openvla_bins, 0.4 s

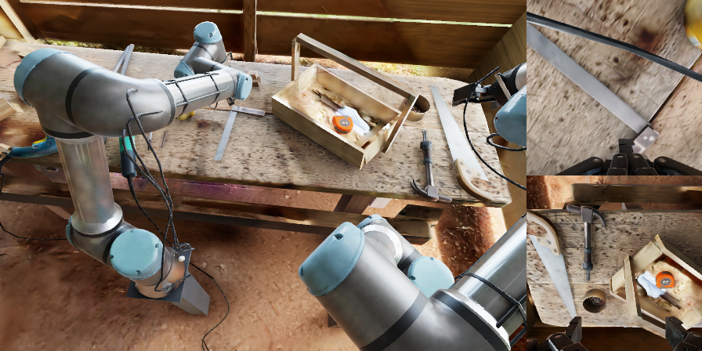R 506 -174 727, 3 0 100, -100 -8 3, 88. L -123 -280 1149, 14 43 89, -48 -76 44, 0. Camera 963, 2 -50 -86

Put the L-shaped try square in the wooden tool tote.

128 128 128 128 128 128 255 136 122 141 128 147 162 121
